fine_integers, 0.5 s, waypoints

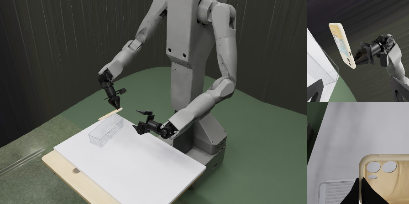R 550 -123 195, 5 60 -80, 95 22 22, 3. L 602 95 258, 13 -99 2, -45 -5 89, 89. Base. Camera 1543 1090 1305, -61 -56 -56, -68 74 0
55002,-12283,19468,-16075,-21704,-7697,278,60248,9512,25819,15527,-2643,4726,8856,0,0,0

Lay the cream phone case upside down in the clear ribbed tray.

56102,-16273,17237,-17951,-23690,-3516,0,60372,9688,25839,15536,-2630,4802,8995,-26,0,0
